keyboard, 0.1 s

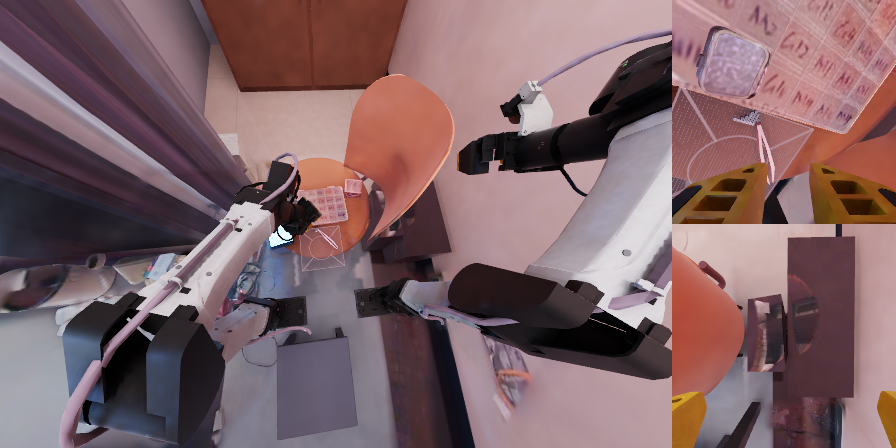R 335 319 253, -6 89 45, 99 1 12, 94. L -42 542 188, 40 90 19, 67 -42 61, 22. Camera 631, 5 95 31, 100 -6 0

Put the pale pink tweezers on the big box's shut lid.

L> d10 r1 s7 k1 j4 z7
